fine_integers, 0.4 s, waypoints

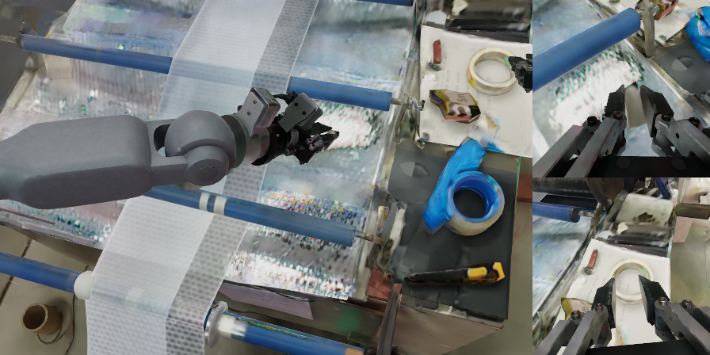R 768 -408 135, 75 24 -61, 31 -95 0, 28. L 612 -106 91, 53 -52 -67, -70 -72 0, 18. Camera 196 -168 822, 39 20 -90, 19 -97 -13
76845,-40786,13463,-26699,-4181,-13119,2816,61169,-10623,9115,24242,-9870,10849,1814

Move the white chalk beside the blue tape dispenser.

76842,-40791,13437,-26702,-4188,-13103,2830,59301,-24143,4137,22774,-11922,10155,0
